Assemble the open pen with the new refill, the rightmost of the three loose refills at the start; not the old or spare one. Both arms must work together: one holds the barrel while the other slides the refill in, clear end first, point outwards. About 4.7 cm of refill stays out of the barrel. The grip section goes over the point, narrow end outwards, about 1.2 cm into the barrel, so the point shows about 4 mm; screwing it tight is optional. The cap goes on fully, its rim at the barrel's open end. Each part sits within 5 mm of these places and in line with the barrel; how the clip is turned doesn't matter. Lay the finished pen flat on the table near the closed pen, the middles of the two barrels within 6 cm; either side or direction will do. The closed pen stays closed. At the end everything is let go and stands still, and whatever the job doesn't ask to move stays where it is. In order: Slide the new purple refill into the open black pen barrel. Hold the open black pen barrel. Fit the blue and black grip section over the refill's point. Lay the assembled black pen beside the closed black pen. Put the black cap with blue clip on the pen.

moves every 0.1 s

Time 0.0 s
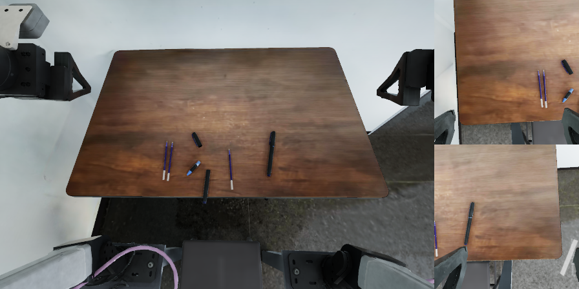C564 R577566302502588547600501495090 L430568308503589546600499496089

R489510501498500500460 L510510497501500500460
R478520501495499500460 L520519494502500500460
R471526501494499500460 L526524492503500500460
R470525501495501500471 L527519492505499500478
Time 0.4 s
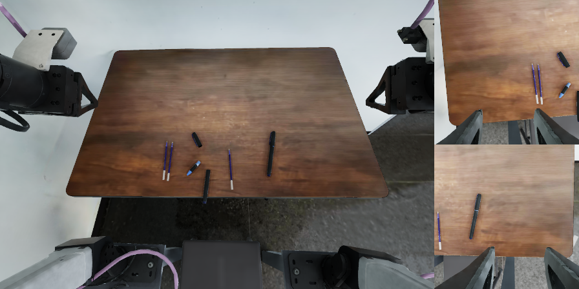C564 R569573302499591541600501500035 L437576305505590544600499492037

R471523502496503499480 L525516495507497500486
R470522502496503499494 L526518496507496500500
R470522503496504499500 L527520496507496500500
R470524504496504499500 L527519497507495499500
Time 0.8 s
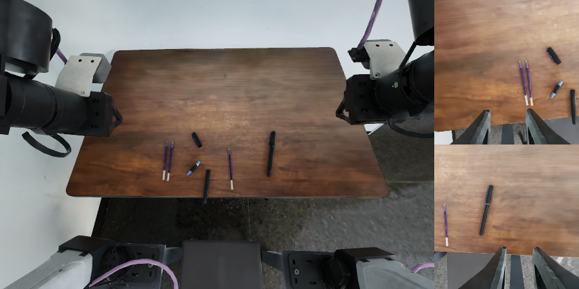C564 R558581302499594535600501503022 L448584301505589546599500489029

R470527504494504499500 L526518497508495499500
R469528504494504499500 L526518498508494499500
R469527505494504499500 L526518498508494499500
R469526504494504499500 L526518498508493499500
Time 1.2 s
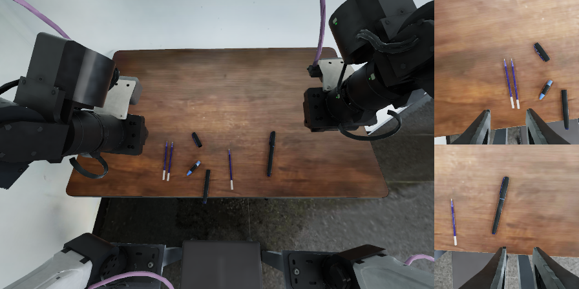C564 R546590303499596528600500504022 L458593298506587549599500488029

R469527504494504499500 L526518498508493498500
R469528503494504499500 L526518498508493498500
R469528503494503499500 L526517498508493498500
R468528503494503499500 L526518499508493498500
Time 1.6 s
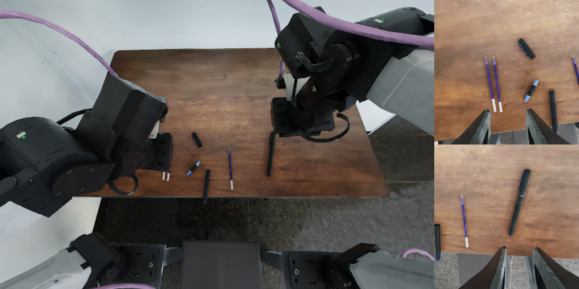C564 R535599304499598521600500504022 L468600295506585552599501487029

R468529503494503499500 L526522499507493499500
R468529502494503499500 L525524499506493499500
R469529502494502499500 L525525499506494499500
R468528503494502500500 L525524499507494498500
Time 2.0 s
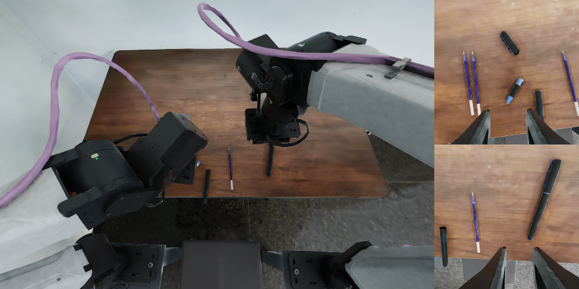C564 R525610304501599513600498505022 L478610292505584554599502488029

R468527503494502501500 L525525499507494498500
R467528504494501501500 L524527500507494498500
R468528504494501502500 L522527501507494498500
R471527503494501501500 L519525501507495498500
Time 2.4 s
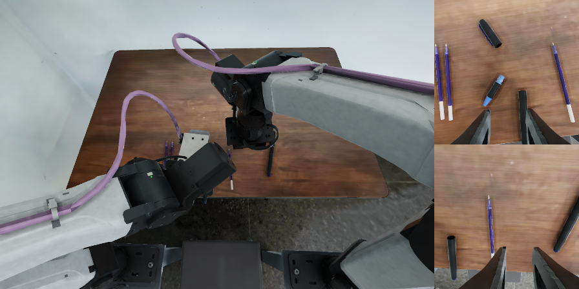C564 R515620305501600507600498505022 L486620290505582557599502488029

R478520502495501501500 L514517502507495497500
R484517500496501501500 L509514504507496497500
R489515500497501501500 L506513505506496498500
R491515499497500501500 L503514504505497499500
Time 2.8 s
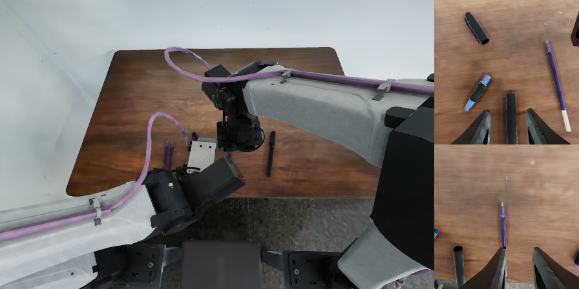C564 R511627306501600504600499505022 L490626290506580560600500490029

R493515498496500500500 L502513503504497500500
R494513497496500500500 L501510502504498500500
R494511496496500500500 L502508501503498501500
R495510496496500500500 L500508501503498501500
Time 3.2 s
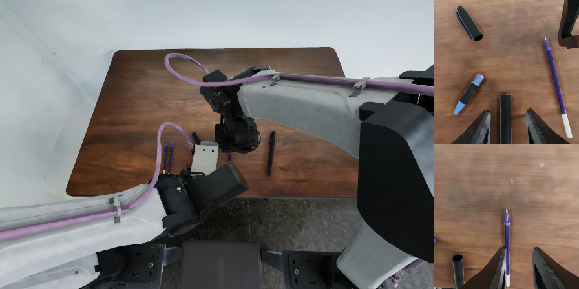C564 R509630306500600502600500505022 L491629290506579561600499491029

R496510496496500499500 L499508501503498501500
R496511496496500499500 L498509501503498502500
R496508496497499499500 L497507501503499502500
R497505496 L496505502503499502500
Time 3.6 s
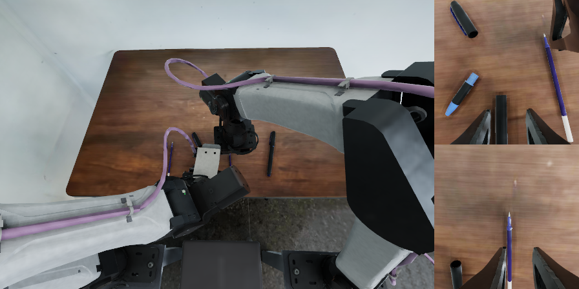C564 R509633306500600501600500505022 L492632290507579561600499491029

R497502496 L495502502502498502500
R499501496 L496501502502498502500
R499502495 L495501501502498503500
R500502495 L495501501502498503500
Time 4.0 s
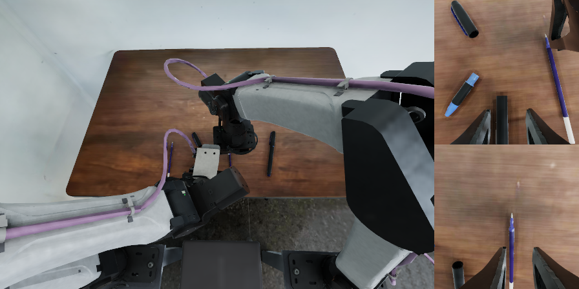C564 R508633306500600501600500505022 L492632290506578562600499491029

R500502495 L496500501502499502500
R500501496 L497500501
R501499498 L497500500
L498501499
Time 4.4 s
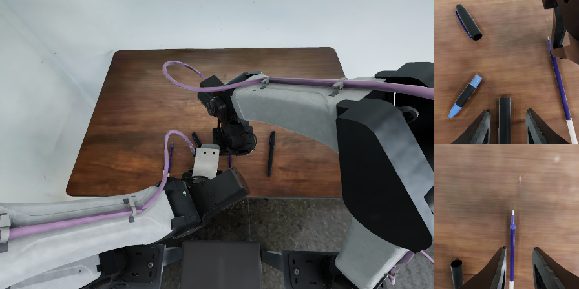C564 R508634305501600499600499506022 L491632291505577563600501492029

L498501499
hold
hold
hold
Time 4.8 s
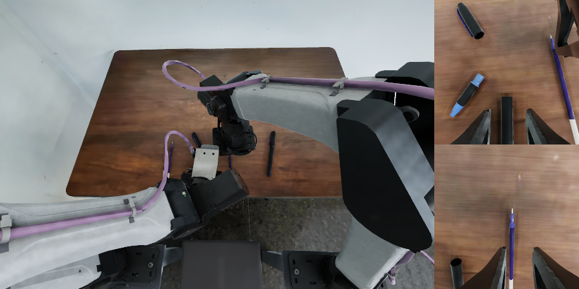C564 R508633305501600499600499506022 L491632290504577563600501492029

hold
R499506500500503500500 L499505498
R498511500500504500500 L497510496
R497512500500504500500 L498510496499501500500
R497514500 L501511498
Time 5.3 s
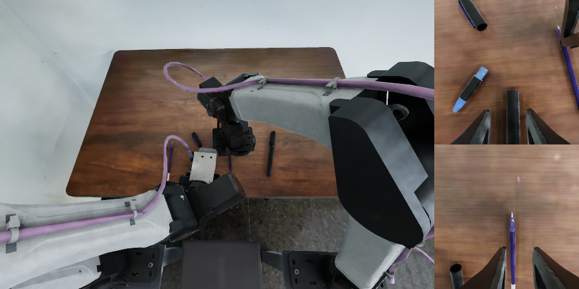C564 R508635305501600498600499503022 L489635289504578563600502492029

R498513499 L503509500
R499514499 L503511500
R501513498 L503508500
R501513497 L504507500
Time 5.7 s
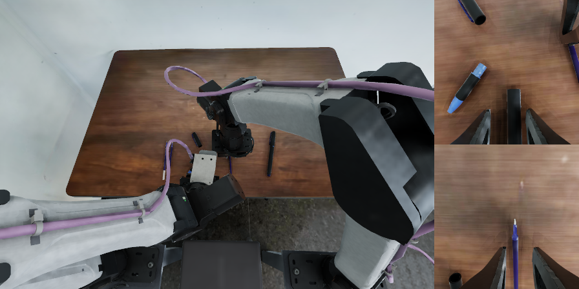C564 R507638305501600499600499502022 L489637289503578563600502492029

R501513497 L504507500
R500514498 L503509500
R500512498 L502508500
R501509498 L503505500
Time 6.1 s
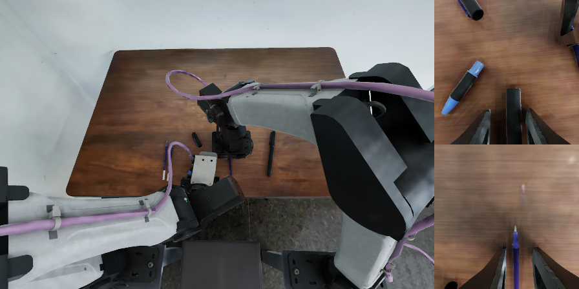C564 R507640305501600499600499502022 L489639289504578563600502491029

R501506497 L504502500
R501505497 L503502500
R501505497 L502502500
R501505497 L502502499
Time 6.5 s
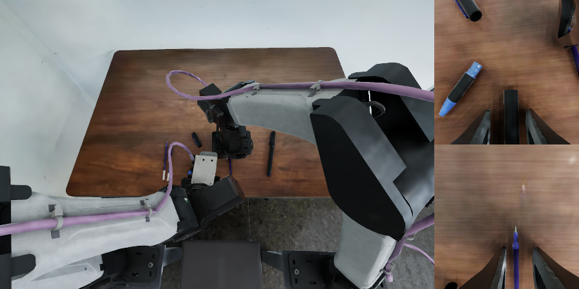C564 R507640305501600499600499502022 L490639289504577563600502491029

R501505497 L502502499
R501505497 L501502499
R502505497
R502505496
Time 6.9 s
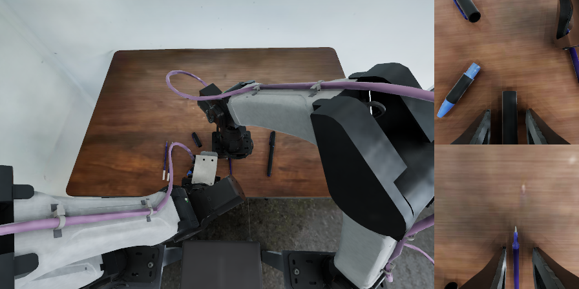C564 R507640305501600499600499502022 L490639289505577564600501492029

R502505496
R502505496499500500478 L500501499499501500471
R502505496499500500478 L500501499499500500471
R503505496499500499492 L499501499499500501488
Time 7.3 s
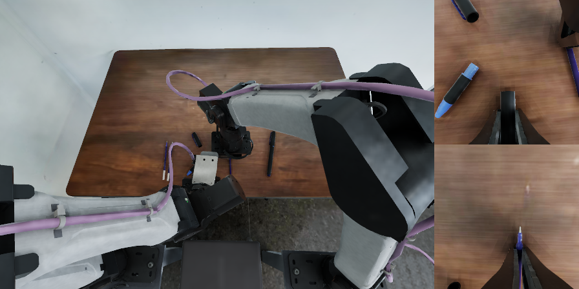C564 R507640306499600499600501502004 L490639289505577564600500491011

R503505496 L499501499499500501489
R503505496 L499501499499500501489
R503505496 L499501499499500501489
R503495496500501501496 L499492499499502499490
R503486496501502502496 L500481499499504496490
R503478500503507508496 L501474500498509490490
R503469506505511513496 L502468502499513484490
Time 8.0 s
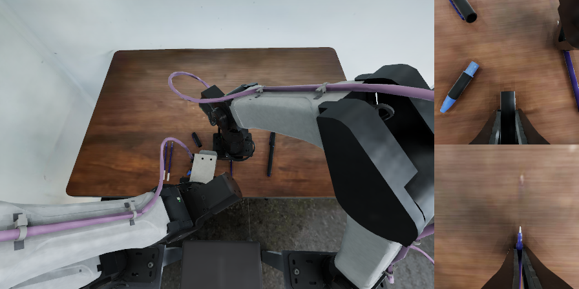C564 R508640304498600499600502499004 L490636288511579560599496487011

R500463515509514519496 L501469505499516480490
R498460525512515522496 L504471506499518479490
R497463528512515522496 L508471509499521477490
R495466529512514523496 L511469511500522476490
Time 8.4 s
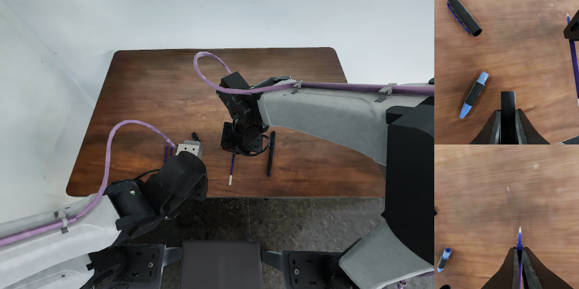C564 R510632308481598507597519485004 L486630291532578554595476479011

R494467530512514523496 L511469511501524476490
R494466532512514523496 L513467510502525475490
R493464534513515524496 L513465508503526474490
R493464535514515524496 L514462507505526473490
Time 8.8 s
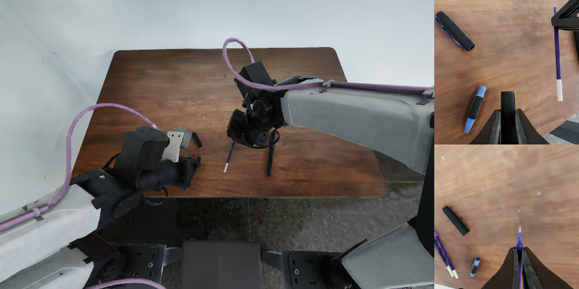C564 R510627314466592517588538472004 L484625294555572543584455469011

R493465532513513523496 L516465504507521479490
R492465530513511520496 L518470503509517485490
R492466528513509518496 L517474504510512491490
R493469523511507514496 L513476507510508493490
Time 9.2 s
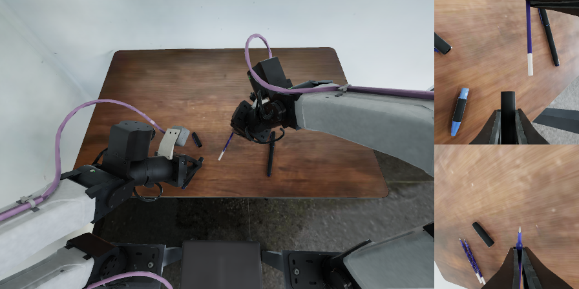C564 R510624320455585527577553464004 L486623293568565534573445460011

R492471518510505512496 L510478510510505495490
R490471514509504510496 L508479511510503495490
R489472510509504509496 L506482510509502496490
R489472509509504508496 L504487507507501497490
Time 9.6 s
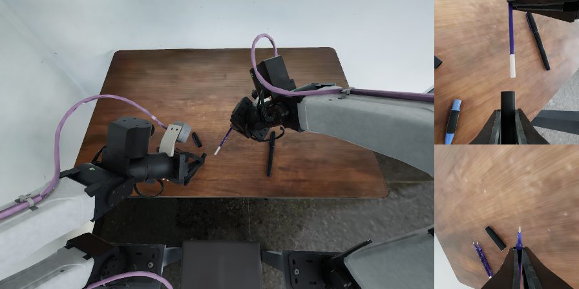C564 R508622322451581532572558461004 L488619294571561535570445455011

R489472508509503508496 L502491504505500499490
R490474508509502506496 L501494503
R493476508508501505496 L500498502
R495478509508501504496 L499501501
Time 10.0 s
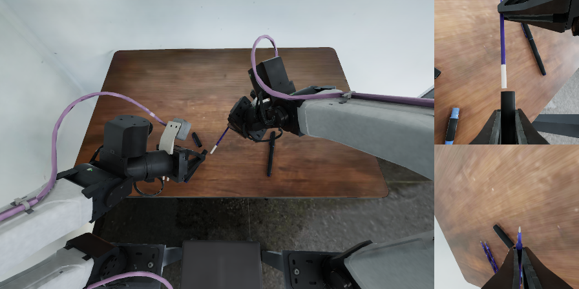C564 R507620322449579534569561460004 L488617295572559537569446452011

R497479509508501503496 L498502500
R497479508508500503496 L498503500
R497479508508500503496 L498503500
R497481508507500503496 L499503500
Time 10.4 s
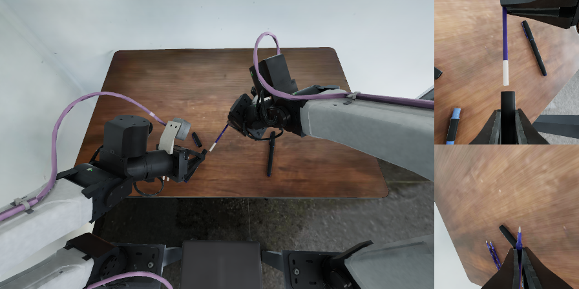C564 R506617323448577537567564463004 L488617296572559538569446452011

R498488506505500502496 L499502499
R499496503 L499502499
L500502499
L500502498
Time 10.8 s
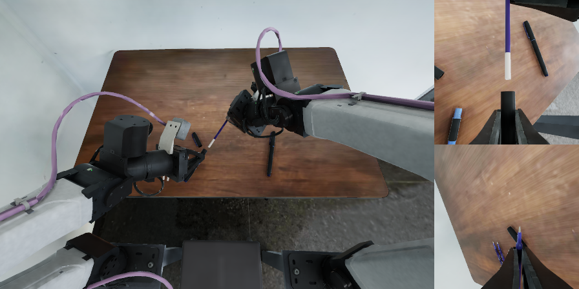C564 R506615324447575540566566465004 L488617296571559538570446453011

L500502498
L500501498
L499501499
L499502499
L499501499
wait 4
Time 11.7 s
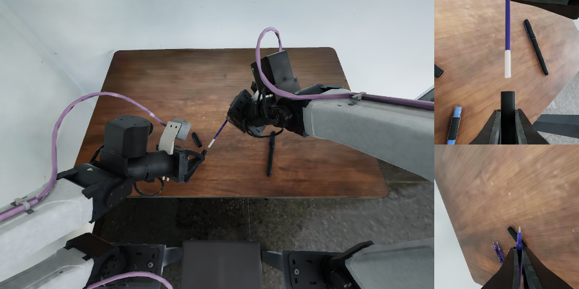C564 R505615324447575539566566465004 L488617295571560538570446453011

hold
R499499499
R497498499
R496498497
R495498495
R496498495
R497498495
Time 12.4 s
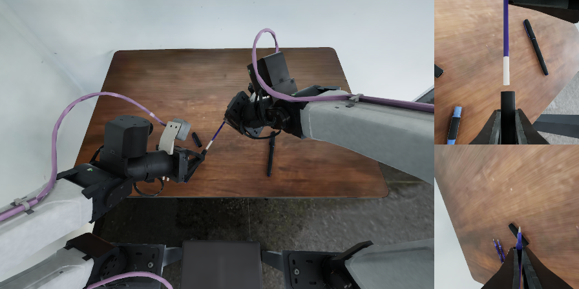C564 R504615323446575539567566466004 L488617295571560538570446453011

R499499496
R500499498
hold
hold
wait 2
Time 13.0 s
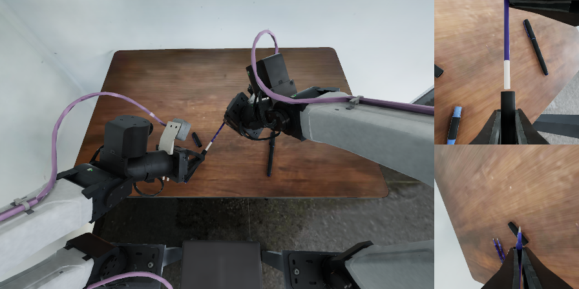C564 R504615322447575539567566465004 L488617295571560538570446453011

hold
hold
hold
hold
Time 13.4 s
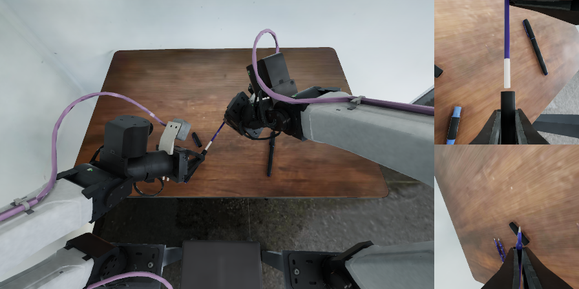C564 R504615322447575539566566465004 L488617295571559537570446453011

hold
R499499499500499499496
R498499498501498499496
R497499497
R497499496
R497500494
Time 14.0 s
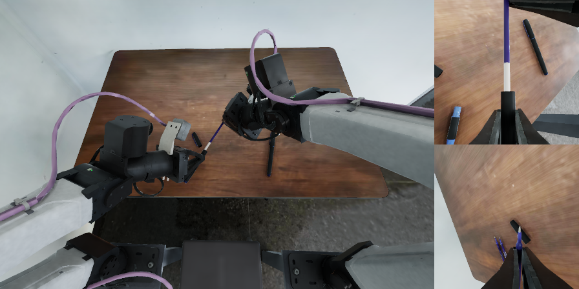C564 R503614321446575539567566466004 L488617295571559537570446453011

R497501493
R497501495
R497500496
R497500496
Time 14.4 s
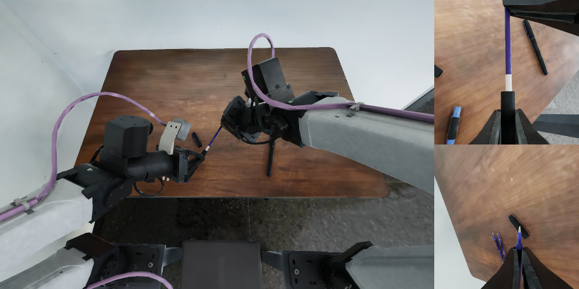C564 R502615319447575538568565466004 L488617295571559537570446453011

R496500495
R495500494
R495500494
R495500495
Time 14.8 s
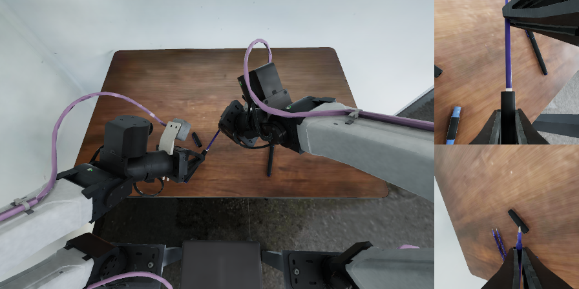C564 R500615316447575538568565467004 L488617295571559537570446453011

R495499495
R495500495
R496500495
R496500495
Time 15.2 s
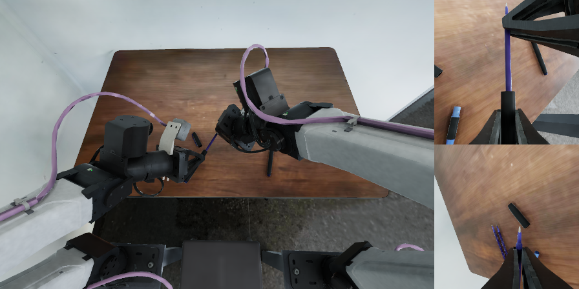C564 R499615313447575538568565467004 L488617295571559537570446453011

R496500495
R495500495
R496500496
R496500497
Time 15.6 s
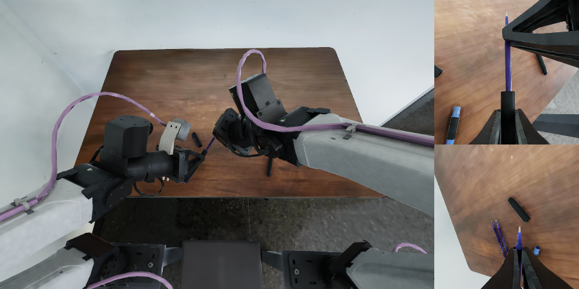C564 R497615311447575538568565467004 L488617295571559537570446453011

R496499497
R496499496
R495500495
R496500495
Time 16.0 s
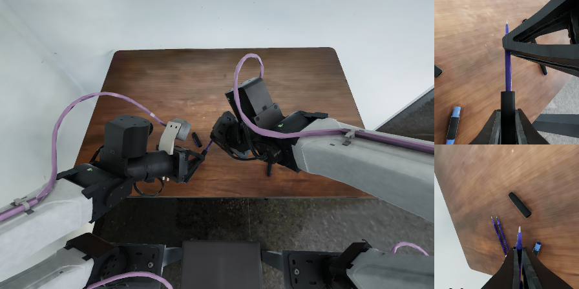C564 R496615309447575538568565467004 L488617295571559537570446453011

R496501495
R496500495
R495500495
R495500495
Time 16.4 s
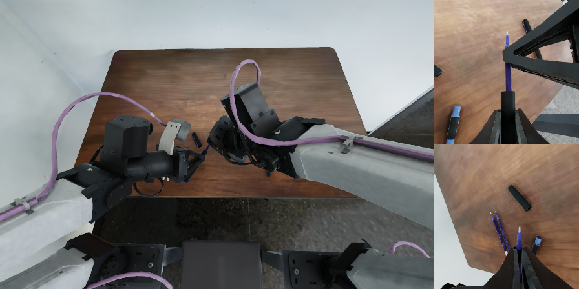C564 R494616306447575538568565467004 L488617295571559537570446453011

R495500495
R496500495
R496500496
R497500498
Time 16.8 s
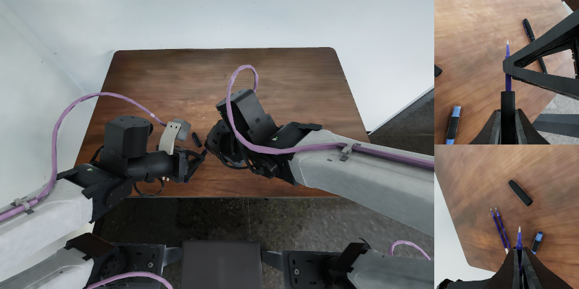C564 R493616304447575539568565467004 L488617295571559537570446453011

R498500498
hold
hold
hold
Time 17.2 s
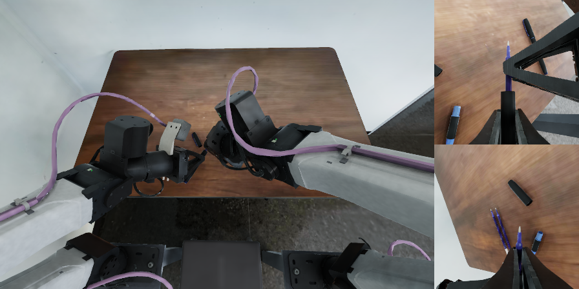C564 R493616304448575540568565466004 L488617295571560537570446453011

hold
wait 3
R499500500500499500532
R499500500500500500532
R499500500500500500523
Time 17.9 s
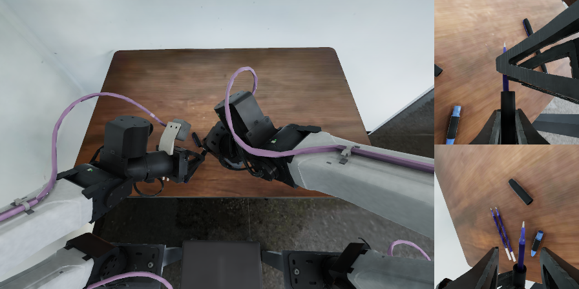C564 R492616304447575540568565467035 L488617295571560537570446453011

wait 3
R507492497
R513484492
R513483483499502496500 L495499508500504500490
R510489473498503492500 L489498515500508500490
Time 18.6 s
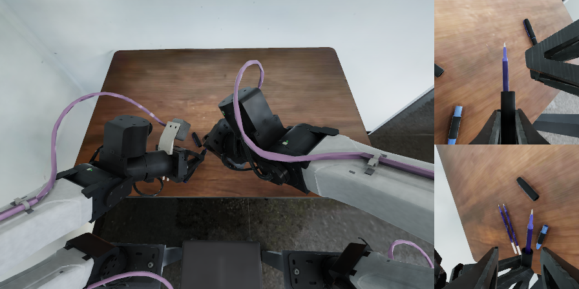C564 R494610301446573541567567468035 L487618296571560537570446453011

R505507475496506484500 L485496522499513500490
R501518481495509478500 L487492521500517499490
R498522493496513474491 L492491516500521498490
R496526502497516472491 L494492510499522498490
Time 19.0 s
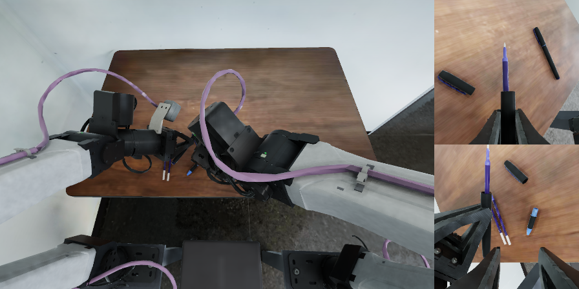C564 R489612294460582540576554464029 L480616307573561531566448446011

R497530505497517471495 L495493507498522497490
R498531505497517470500 L495493505497521497490
R500530506498516470500 L495493504497521497490
R501529505498515470500 L496494503496520497490
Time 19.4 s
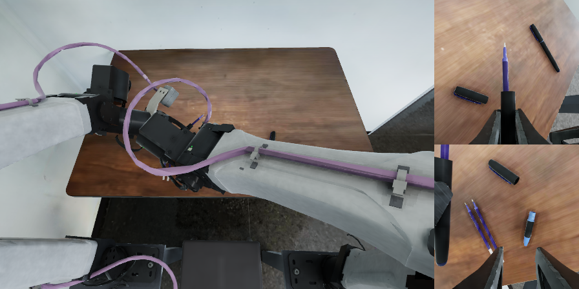C564 R481620296485590541582535454027 L477613314576562519557449435011

R509522502499512476500 L498496497496516496490
R513521500499511476500 L498496496495514496490
R516518499499511477500 L497496495494513496490
R511518500499510477500 L497495500495512496490
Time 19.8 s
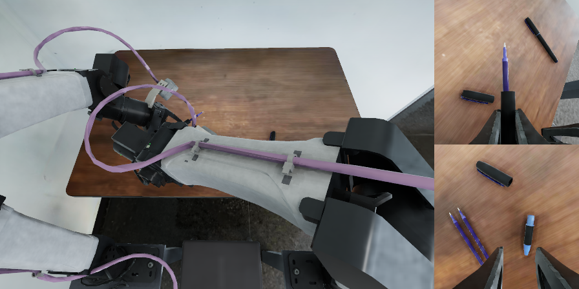C564 R478625297503591541581522446027 L475612317577562510549450429011

R513516499499507481500 L498496498495509495490
R518514497499506481500 L499496494494508495490
R519512498499506482500 L499496495494507495490
R515512499499505482500 L499495498494507495490
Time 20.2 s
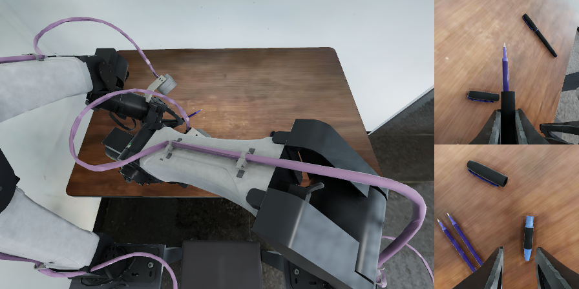C564 R478629297514591540580514441027 L474612319578563504544451425011

R515514498499505482500 L498495499494506495490
R517514496499505481500 L499496498494506495490
R517513497499504482500 L499496497494506495490
R517509497499503485500 L501497495494504495490
